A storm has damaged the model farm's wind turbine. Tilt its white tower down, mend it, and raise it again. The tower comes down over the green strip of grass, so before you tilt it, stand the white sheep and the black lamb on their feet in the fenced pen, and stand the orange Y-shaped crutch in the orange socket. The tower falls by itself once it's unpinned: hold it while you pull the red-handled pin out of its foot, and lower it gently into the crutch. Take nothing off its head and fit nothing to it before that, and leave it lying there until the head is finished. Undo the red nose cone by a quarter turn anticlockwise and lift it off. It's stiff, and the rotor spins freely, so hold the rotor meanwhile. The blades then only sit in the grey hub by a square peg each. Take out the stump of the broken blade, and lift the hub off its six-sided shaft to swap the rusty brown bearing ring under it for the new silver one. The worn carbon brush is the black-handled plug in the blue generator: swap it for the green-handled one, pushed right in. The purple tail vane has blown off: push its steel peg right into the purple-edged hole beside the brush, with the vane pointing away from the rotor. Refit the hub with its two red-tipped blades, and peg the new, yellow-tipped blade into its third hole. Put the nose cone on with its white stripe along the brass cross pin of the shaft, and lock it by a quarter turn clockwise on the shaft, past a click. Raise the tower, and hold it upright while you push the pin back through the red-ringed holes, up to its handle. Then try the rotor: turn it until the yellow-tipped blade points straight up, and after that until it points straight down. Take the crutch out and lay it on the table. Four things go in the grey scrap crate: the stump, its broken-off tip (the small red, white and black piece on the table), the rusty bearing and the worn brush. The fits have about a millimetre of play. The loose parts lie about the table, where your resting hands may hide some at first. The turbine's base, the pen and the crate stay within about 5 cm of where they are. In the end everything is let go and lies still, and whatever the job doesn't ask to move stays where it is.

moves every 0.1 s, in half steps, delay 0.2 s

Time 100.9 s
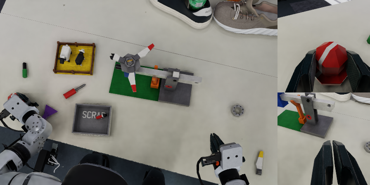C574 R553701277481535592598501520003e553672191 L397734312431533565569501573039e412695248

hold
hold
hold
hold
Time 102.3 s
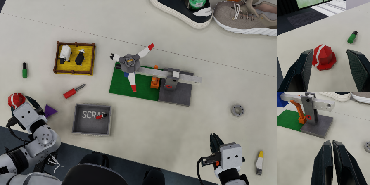C574 R553701277481535592598501520003e553672191 L409721306436521574576510564043e409690246

L551454503508530537500
L550460501508530537500
L552466500506530536500e501504487
L551468503506530536500e500506485
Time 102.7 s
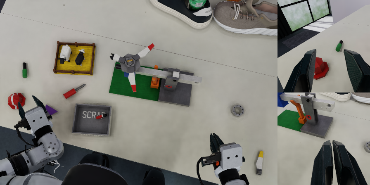C574 R553701277481535592598501520003e553672191 L417713306448505585583526550039e408690244

L551466505506528536500
L552464509508530537500
L554472508506530536500
L554478508504530536500e501504496
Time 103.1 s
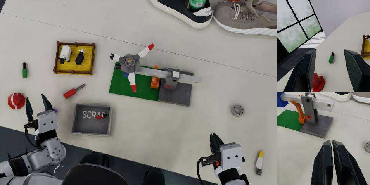C574 R553701277481535592598501520003e553672191 L426707307464492593583543536039e408690243

L555480510504528536500e501506496
L551476513506528536500
L554476516508528537500
L556484514506528536500
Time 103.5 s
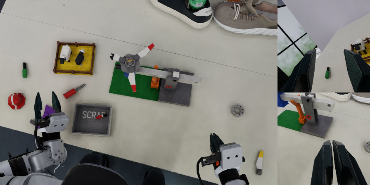C574 R553701277481535592598501520003e553672191 L435703309485483597577560522039e408689244

L556490514504528536500
L554490516504530536500
L555492518504530536500
L553494521503528534500
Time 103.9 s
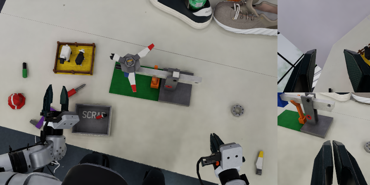C574 R553701277481535592598501520003e553672191 L445699313508478597565575512039e408687248

L552498523504526536500
L552500525504528536500
L553502527504528536500
L553504527504528536500
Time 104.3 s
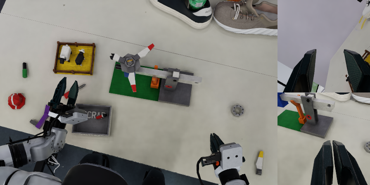C574 R553701277481535592598501520003e553672191 L455697317530479593549587504039e408684253

L555504529504528536500
L554506531504528538500
L550508532505526534500
L543510528504522530500
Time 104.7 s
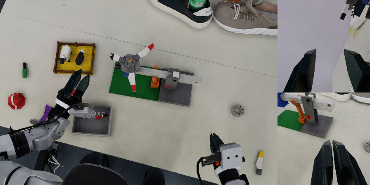C574 R553701277481535592598501520003e553672191 L466696322551485585528596500039e410682259

L535510524502518522500
L523504515501510512500
L518502514501508510500
L518500514503508510500
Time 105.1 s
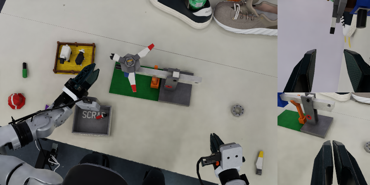C574 R553701277481535592598501520003e553672191 L473698326564494577511599499039e412682263

L519496516505510509500
L516498514502508508500
L516496514502506506500
L516496512502506506500
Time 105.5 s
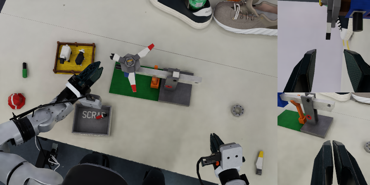C574 R553701277481535592598501520003e553672191 L476699328568498573504600499039e413682265

L516494512503506505500
L511494511503504503500
L508492508
L503490505
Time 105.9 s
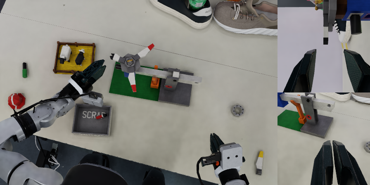C574 R553701277481535592598501520003e553672191 L478700330571501570498600500039e415682267

L503488505
L503488505
L503488505
L501490504
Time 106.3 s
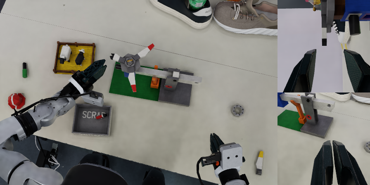C574 R553701277481535592598501520003e553672191 L479700330572502570497600500039e415682268

L501492504
L501494504
L501496502
hold
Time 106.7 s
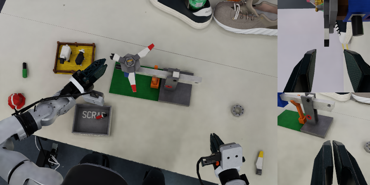C574 R553701277481535592598501520003e553672191 L479699330572501570498600501039e415682268

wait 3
L515498517500496500500
L531494531498492501500
L522498529498492501500
L517506526499494502500
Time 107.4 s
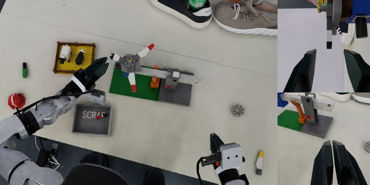C574 R553701277481535592598501520003e553672191 L481698332571499570500600501039e416683269

L519510526
L518506520
L507508511
L502506501
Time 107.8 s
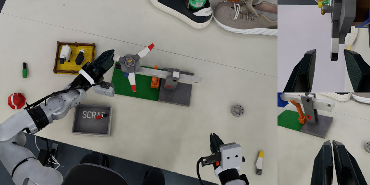C574 R553701277481535592598501520003e553672191 L485697337569499573501600500039e421686272

L504502499
L503502497
L503502497501502502462
L504500499501500502462
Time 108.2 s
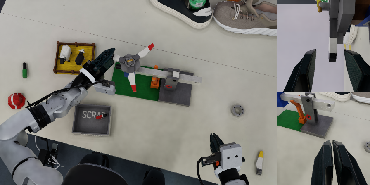C574 R553701277481535592598501520003e553672191 L486698338568500573500600500039e422686273

L502500499501500502477
L502500499501500502493
L501500498500502500493
L500500500500500500493
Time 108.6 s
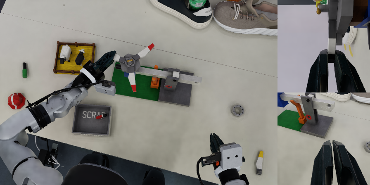C574 R553701277481535592598501520003e553672191 L486698338569501573499600500008e422686273

L500492500
L500484500
L499468498
L500454500
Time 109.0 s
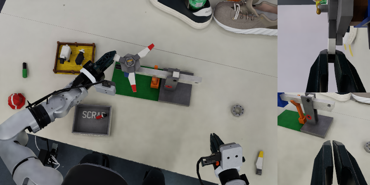C574 R553701277481535592598501520003e553672191 L486698338569501573498600500008e422686273

L500462500
L499480502
L495492505
L495492505
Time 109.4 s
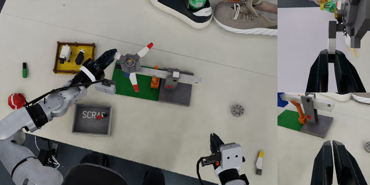C574 R553701277481535592598501520003e553672191 L487693337570501571498600501008e421684273

L495494505
L495494505
L495496503
L497496503
hold
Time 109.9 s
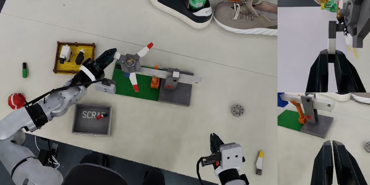C574 R553701277481535592598501520003e553672191 L487692337570501572498600501008e421684273

hold
hold
L499492498501508510493
L498484494499516521493
L499482488500522529493
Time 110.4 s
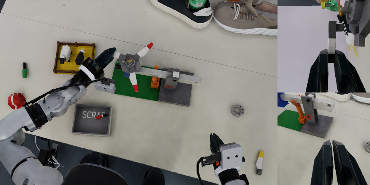C574 R553701277481535592598501520003e553672191 L486692337569501572498600501008e420683273

L499490482498524530493
L496498476496526532493
L492502471497526534493
L489508466497528536493
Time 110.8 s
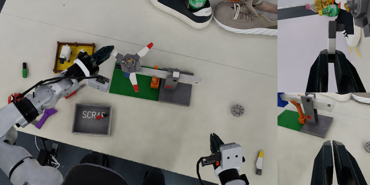C574 R553701277481535592598501520003e553672191 L485687336576512564482598504008e418676273

L488514462498528538493
L484522457498528540493
L479528454498528540493
L476534450498526538493
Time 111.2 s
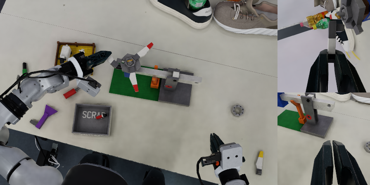C574 R553701277481535592598501520003e553672191 L484686330582528550463593509008e416670272

L474536449498526538493
L473540447498526540493
L473542445498528540493
L470548444496528540493
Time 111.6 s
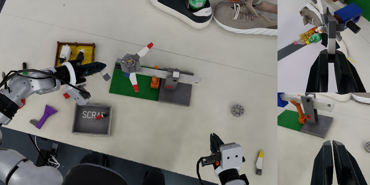C574 R553701277481535592598501520003e553672191 L480690322580546538445582517008e414665269

L468550444496528540493
L468552444498528540493
L468554444498526540493
L469556446498526540493
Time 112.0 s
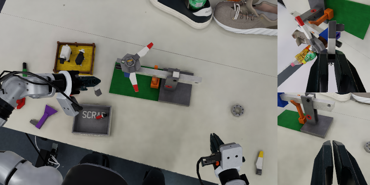C574 R553701277481535592598501520003e553672191 L475696312573563525432568528008e413663268

L469556448498526538493
L469558453498526540493
L469560455498526540493
L471560456496526540493
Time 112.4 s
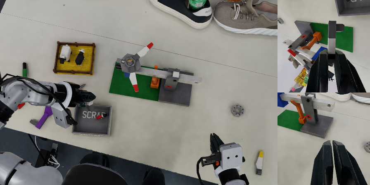C574 R553701277481535592598501520003e553672191 L471704303561578514425551541008e413662267

L473560460496526540493
L474558466498526540493
L475558469498526540493
L479556475498524540493
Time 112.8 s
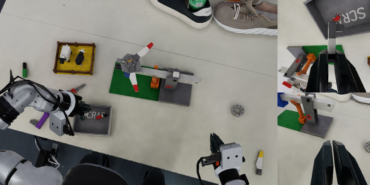C574 R553701277481535592598501520003e553672191 L467713296544590506423534554008e414663269

L480554480498522538493
L483552484496516530493
L486550487495510520493
L486544493498506515493
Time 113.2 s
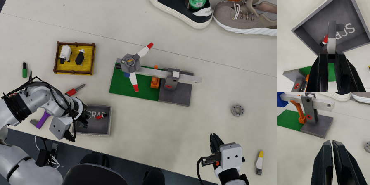C574 R553701277481535592598501520003e553672191 L465721293525597502427517566008e417666273

L487540497499504511493
L491528498498502509493
L493526496497500505493
L492524494
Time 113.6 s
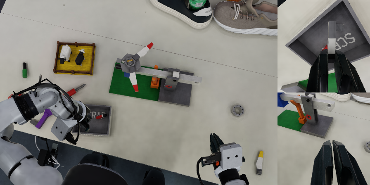C574 R553701277481535592598501520003e553672191 L464727292518598501430512570008e419669275

L493526496
L497524497
L497524497
L497516497
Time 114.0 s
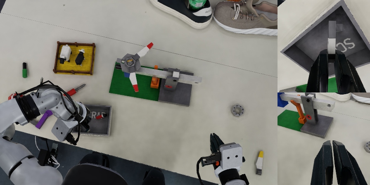C574 R553701277481535592598501520003e553672191 L463730291517599500429512570008e420671276

L495510497
L497508497
L497508497
L497508497
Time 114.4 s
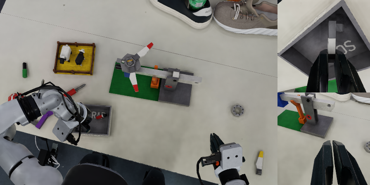C574 R553701277481535592598501520003e553672191 L463732292517598501429512569008e420672276

L495508497
L495506495
L497506495
L497504497
hold
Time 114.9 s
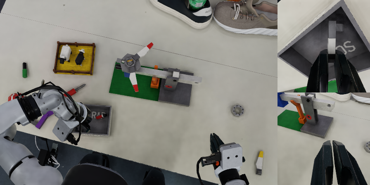C574 R553701277481535592598501520003e553672191 L463732292517599500429512569008e420672276

hold
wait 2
L500500500500500500519
L500500500500500500519
L500500500500500500514
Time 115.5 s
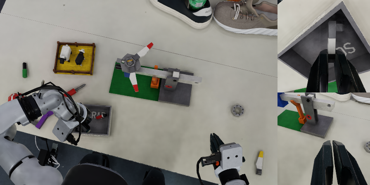C574 R553701277481535592598501520003e553672191 L463733292517599500429512569010e420672276

hold
hold
hold
hold
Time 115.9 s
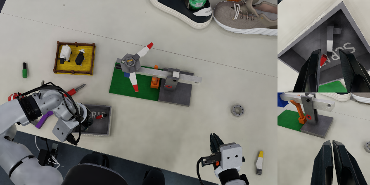C574 R553701277481535592598501520003e553672191 L463733292517599500429512569026e420672276

L500488500
L498478499
L494454500
L491440496
L501422502500494500500
L508416506500488500500
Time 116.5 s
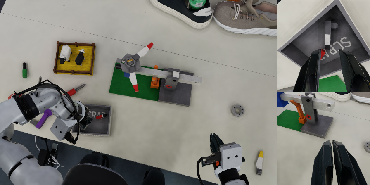C574 R553701277481535592598501520003e553672191 L462728293516599502429511569026e419669276

L529410517502474499540
L541410530504464499540
L551416536506456498540
L550424540506454500522
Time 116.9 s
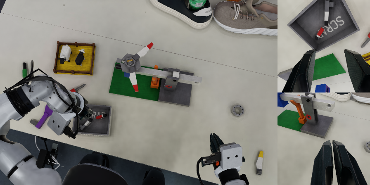C574 R553701277481535592598501520003e553672191 L465711297515598509424506564050e421660276

L551434542508452500510
L552440546508452500500
L550450548510450499500e556458514
L551456550512450497500e560456509
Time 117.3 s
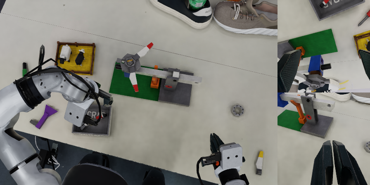C574 R553701277481535592598501520003e553672191 L475698305512597520410502544081e429653280

L546470554514450498500
L548482553512450499500
L529486538510466497500
L524486537510468497500e543478497
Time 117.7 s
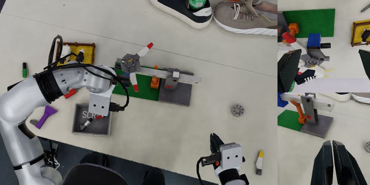C574 R553701277481535592598501520003e553672191 L485691313504595530402498519081e440647283

L524490537512470499500e546478494
L531494537510468497500
L513498525505478497500
L512496522505482497500
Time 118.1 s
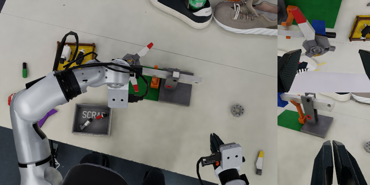C574 R553701277481535592598501520003e553672191 L491691319498593536400497502081e449645283

L513500519506484498500
L516500521506482498500e531492494
L510496520508484498500e527488493
L507496519505484497500
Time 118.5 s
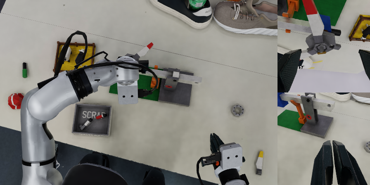C574 R553701277481535592598501520003e553672191 L494692322495592538400497493081e455646283

L507498519505486497500
L511496518505486497500
L509496516506488498500
L503494512504490499500
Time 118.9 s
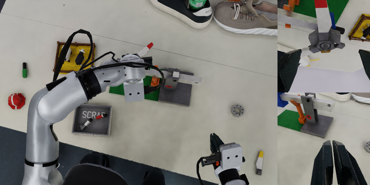C574 R553701277481535592598501520003e553672191 L496693324492591540401498486081e459645283

L498492509504494499500
L498492507
L497492505
L499492504
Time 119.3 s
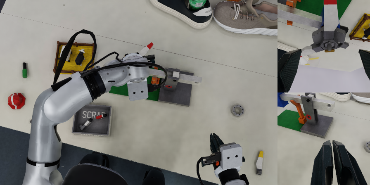C574 R553701277481535592598501520003e553672191 L497693325491591541401498483081e461646283

L499492504
L499492504
L499492502
L501496502
hold
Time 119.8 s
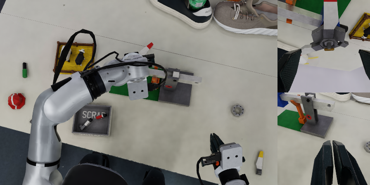C574 R553701277481535592598501520003e553672191 L497693326491590542402499482081e461646283

hold
hold
hold
L500518506498494501500
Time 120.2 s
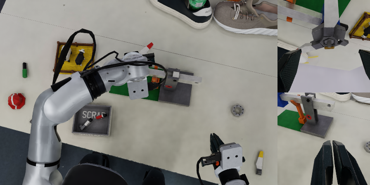C574 R553701277481535592598501520003e553672191 L497692326491590542402499482081e461646283

L500536515498486499500
L496542518498486499500
L495536520499490498500
L495530518
L496530518
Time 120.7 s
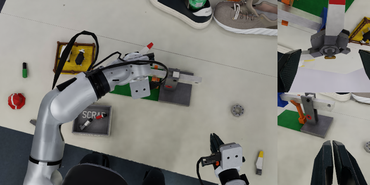C574 R553701277481535592598501520003e553672191 L497698327489591539403498476081e463649284

L495518514
L498508509
L497502505
L497502503
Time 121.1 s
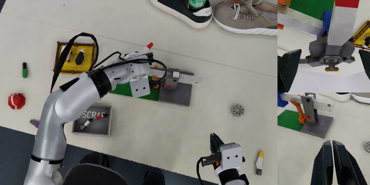C574 R553701277481535592598501520003e553672191 L497702329489592539403499474081e464652284

L497502503502502501464
L497502503502500501464
L497502503501500502478
L501500502500500500490
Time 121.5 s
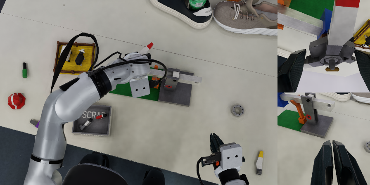C574 R553701277481535592598501520003e553672191 L496702329489591539403499475062e464652284

L501500502500500500490
L501500502500500500490
L501486502
L500470500
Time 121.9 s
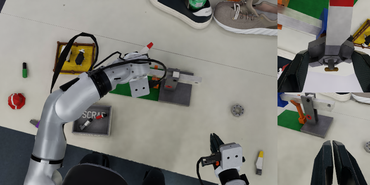C574 R553701277481535592598501520003e553672191 L496702329488591539403498475056e464652284

L500446500
L502428499
L501446502e507472486
L503476495e504482491
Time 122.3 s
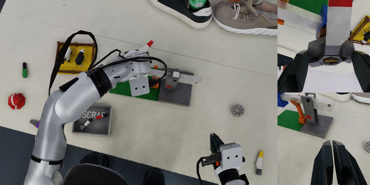C574 R553701277481535592598501520003e553672191 L496697330487591540403497476056e465651284

L499496496
hold
L501498498
L501498498
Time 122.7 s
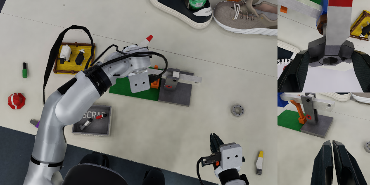C574 R553701277481535592598501520003e553672191 L496693330487591540403498475056e465648282

L501496498
hold
hold
hold
